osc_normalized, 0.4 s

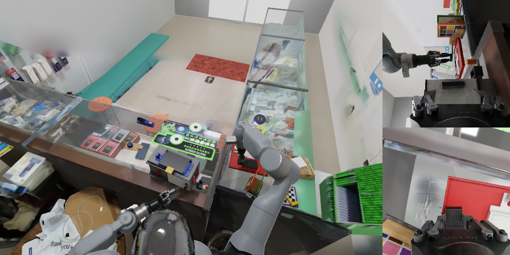R 571 -406 67, 0 -13 -99, 99 -15 2, 30. L 383 -18 106, 52 -85 -8, -4 7 -100, 67. Camera -105 -49 1154, 67 -5 -74, -6 -100 1

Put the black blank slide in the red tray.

[0.031, -0.060, -0.085, -0.125, 0.042, 0.039, 0.89, 0.000, 0.000, 0.000, 0.000, 0.000, 0.000, -0.33]
